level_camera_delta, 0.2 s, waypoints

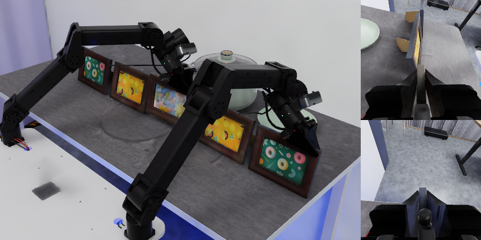R 355 639 931, 52 56 -65, -68 -19 -71, 13. L 39 620 1230, 54 57 -61, -64 -19 -74, 12. Camera 772, 0 50 86, 100 -1 0

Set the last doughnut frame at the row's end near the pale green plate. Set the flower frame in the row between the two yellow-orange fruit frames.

R500500500500500500487 L504514505500502498488
